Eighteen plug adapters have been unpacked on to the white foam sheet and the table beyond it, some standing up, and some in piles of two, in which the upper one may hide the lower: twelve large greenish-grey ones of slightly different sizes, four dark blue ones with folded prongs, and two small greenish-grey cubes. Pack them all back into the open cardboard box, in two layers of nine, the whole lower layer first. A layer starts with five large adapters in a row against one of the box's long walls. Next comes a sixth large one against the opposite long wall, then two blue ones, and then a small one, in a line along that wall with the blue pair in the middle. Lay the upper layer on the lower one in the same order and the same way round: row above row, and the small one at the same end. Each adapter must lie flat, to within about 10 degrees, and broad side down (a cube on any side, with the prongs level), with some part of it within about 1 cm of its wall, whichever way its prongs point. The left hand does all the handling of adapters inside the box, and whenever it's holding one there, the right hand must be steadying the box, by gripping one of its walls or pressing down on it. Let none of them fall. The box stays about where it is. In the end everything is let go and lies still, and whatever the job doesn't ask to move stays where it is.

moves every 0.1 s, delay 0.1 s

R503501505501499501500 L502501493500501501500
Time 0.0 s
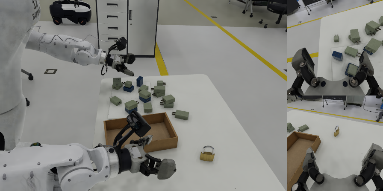C533 R519621362589521541542500409122e388589318 L493624504595531507501518402123e359578496

R505501511 L503503487500502502500
R509501519506495508472 L507504476500510507487
R511503525510491514472 L509506469500517513487
R516499528514487519460 L511503467502525518473
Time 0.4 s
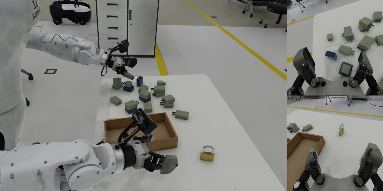C533 R521623369582527550548513413097e395591319 L494627495591542494486516402111e364578500

R517501532516484525460 L511503465504530522480
R520499532515483526460 L514501468509531522469
R520499532515483527460 L515501469512531521479
R519500531514484527460 L517499469514531518469
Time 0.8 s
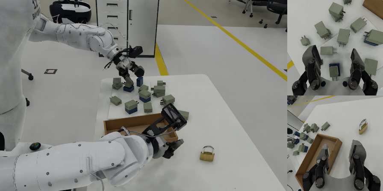C533 R526625382556540572554548431047e412592322 L496631481564569467445511417079e379575510

R519501531512485527461 L519498468516532517479
R516504526509487523477 L519498466518532515483
R513506522507489520494 L521497464519531512493
R510513520504493513500 L519498464519529509500e574480481
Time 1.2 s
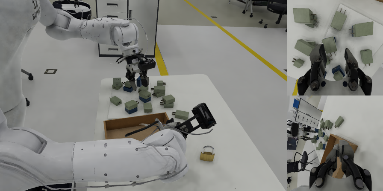C533 R531626394523542588543577452000e437586329 L499634468525591466412507454051e408573510

R509516520502497506500 L518499465519527507500e568476477
R504515514 L516499473516521505500
R502511508 L515499471510515502500
R502505503 L509501476505508501500
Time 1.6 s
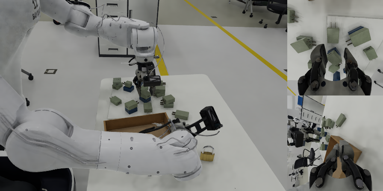C533 R533632401516541590538582456000e448581337 L505636454505599485401503489049e432567501

R501501501 L505501482502504500500e518487494
L503500492e511487502
L503499502
L502500503
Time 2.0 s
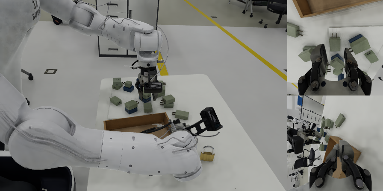C533 R533632401515541590538582456000e449580337 L507636450504599487400504493049e437564497

L500501501
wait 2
R500506501 L500506501
R500512501 L500512501
R499514500 L498522500
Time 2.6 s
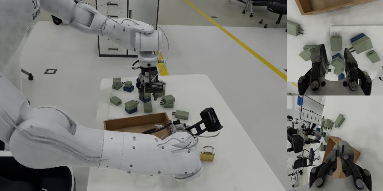C533 R534634402516541590539581457000e450579338 L507638451505599487400504493049e438564497

R499512500 L498529499e506496496
R498510499 L497524499e508492498
R496510498 L501514505
R495509497 L502505503501499500473
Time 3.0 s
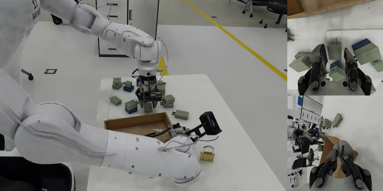C533 R534636402516539590540581457000e452578339 L507646450504599487400503493049e439564496

R495509498 L499502500501500501473
R495509498 L499500498500500500483
R495509498 L499500498500500500486
R495509498 L499501499500500500486
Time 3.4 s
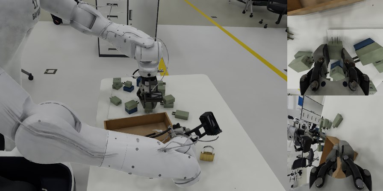C533 R534637402516539591540581458000e452578339 L507647451504599488400504493036e439563495

R495509498 L499501499500500500486
R495509498
R495509498
R495509498
R495509498
R495509498
R495509498
R495509498
R494509498
R494509498 L500494500
R495508498 L500488500
R495508498 L497474495
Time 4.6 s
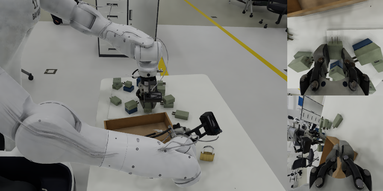C533 R534636402517539591540581458000e452578339 L506646450504599488400503493036e439562497

R495508498 L495463491499499500490e505479517
R495508498 L484467474499497499490e505481515
R495508498 L476476467502496498490
R495508498 L464487453500497500490
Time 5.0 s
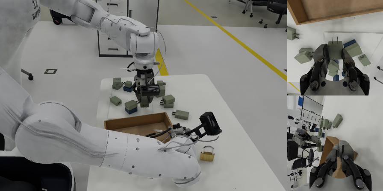C533 R534636402517539591540581458000e452578339 L501635443505599488401503488036e440559500

R495508498 L461494448499496500490
R495508498 L460497449498497500490e505503489
R495508498 L463498452499498500490e509499487
R495508498 L473496464500499500490
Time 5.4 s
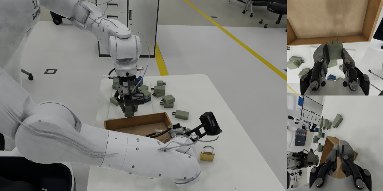C533 R534636402517539591540581458000e452578339 L484633422506599489402503480036e440561496

R495508498 L479496469
R495508498 L486498480
R495508498 L490499486e511489495
R495508498 L496499494e510487499
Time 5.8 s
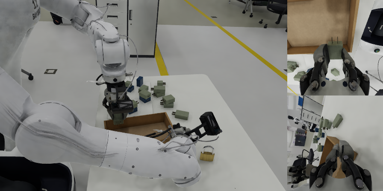C533 R534636402517539591540581458000e452578339 L477633412504599487402502480036e443561492

R495508498 L503497500
R495508498 L503498501
R495508498
R495508498
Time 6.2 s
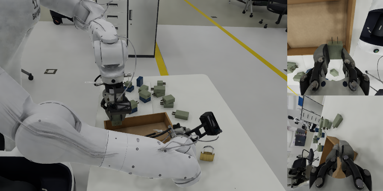C533 R534636402517539591540581458000e452578339 L477632412505599488402503480036e444559492

R495508498
R495508498
R495508498
R495508498
R495508498 L500505501500499500490
R495508498 L500510502
R495508498 L500523503
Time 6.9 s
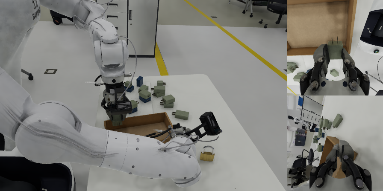C533 R534636402517539591540581458000e452578339 L478633412506599488402503480036e444559492

R495508498 L499533503e500503496
R495508498 L497532502e501502495
R495508498 L499526503
R495508498 L501518501
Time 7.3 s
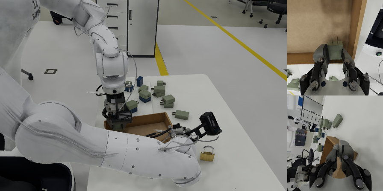C533 R534636402517539591540581458000e452578339 L478645413506599488402503479036e444560491

R495508498 L498514501
R495508498 L498507500
R495508498 L498503500
R495508498 L499501500500499500514
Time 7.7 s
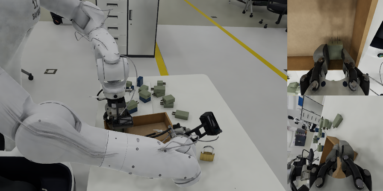C533 R534636402517539591540581458000e452578339 L478648413506599488402503479036e443562490

R495508498 L499501500500499500505
R495508498
R495508498
R495508498
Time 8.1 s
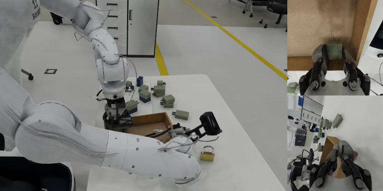C533 R534636402517539591540581458000e452578339 L477648413506599488402503479041e443562490

R495508498
R495508498
R495508498
R495508498
R495508498
R495508498
R495508498
R495508498
R495508498
R495508498
R495508498 L501494501
R495508498 L501487501
R495508498 L502476500
R495508498 L502469499
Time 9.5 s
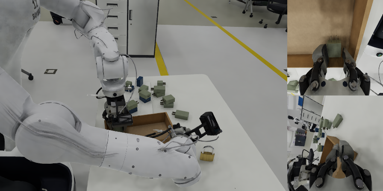C533 R534636402517539591540581458000e452578339 L477645414505599488402503478041e443561491

R495508498 L507471508499497499500
R495508498 L511476517498493499500
R495508498 L518485537497488498507e492483533
R495508498 L523490550496486498507e486482539
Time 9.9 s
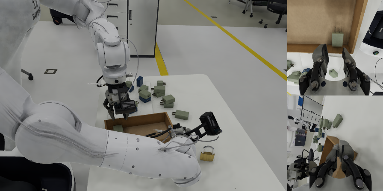C533 R534637402517539591540581458000e452578339 L480634420508599485405503469043e442556499

R495508498 L527494562497484498510
R495508498 L528495563497482498506
R495508498 L527497564497482498507
R495508498 L526498564496482498500
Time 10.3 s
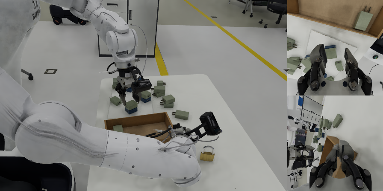C533 R534636402517539591540581458000e452578339 L490632441514598483413504450052e435551512

R495508498 L524498559497483498500
R495508498 L522499554498484498500e479498517
R495508498 L517499543498490499500e485500511
R495508498 L513500535499494499500
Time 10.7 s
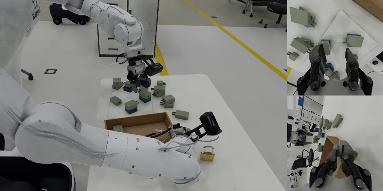C533 R534637402517539591540581458000e452578339 L500631465521596483427504431056e427548521

R495508498 L509500523499497499500
R495508498 L506499514
R495508498 L502500506
R495508498
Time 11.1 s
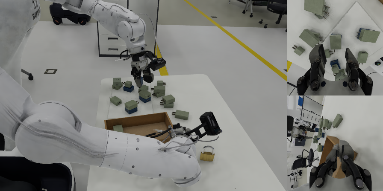C533 R534637402517539591540581458000e452578339 L503631472522596483429504430056e424547523

R495508498 L501499499
R495508498 L501499498
R495508498 L501499498
R495508498 L501499499
R495508498
R495508498
R495508498
R495508498 L500506499
R495508498 L500512499
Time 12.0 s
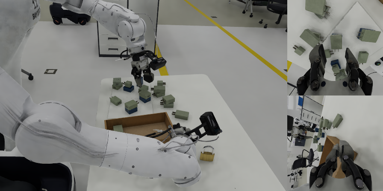C533 R534637402517539591540581458000e452578339 L503631472523596483429504429056e425547522

R495508498 L498523499
R495508498 L497531498
R495508498 L496526498
R495508498 L496518499
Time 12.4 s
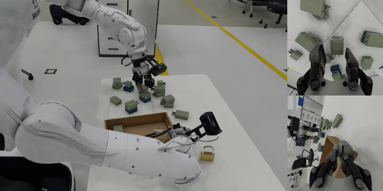C533 R534637402517539591540581458000e452578339 L504640471523596482429504429056e426550520

R495508498 L498509500500500501466
R495508498 L497504500501500501466
R495508498 L497502500501500501478
R495508498 L498502500500500501487
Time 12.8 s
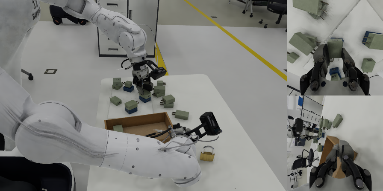C533 R534637402517539591540581458000e452578339 L504641471522596483429504429036e426551519

R495508498 L498502500500500501487
R495508498 L498502500500500500487
R495508498 L498502500
R495508498 L498502501
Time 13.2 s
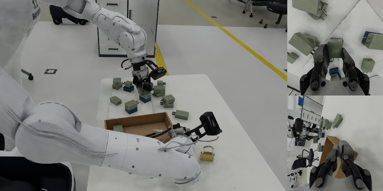C533 R534637402517539591540581458000e452578339 L504641471522596482429503429036e426551519

R495508498 L498502501
R495508498 L498501501
R495508498 L499501501
R495508498
R495508498
R495508498
R495508498 L499494499
R495508498 L499487498
R495508498 L497480481500507500490
R495508498 L497474466500513499490
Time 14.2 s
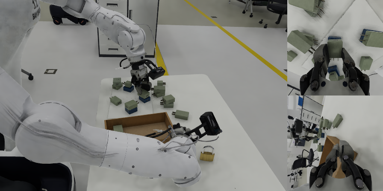C533 R534637402517539591540581458000e452578339 L501639470520597483427503431036e427551519

R495508498 L493479445499517498490
R495508498 L490487434499519498490
R495508498 L486492427498521499490
R495508498 L486493427498522499490e521516469
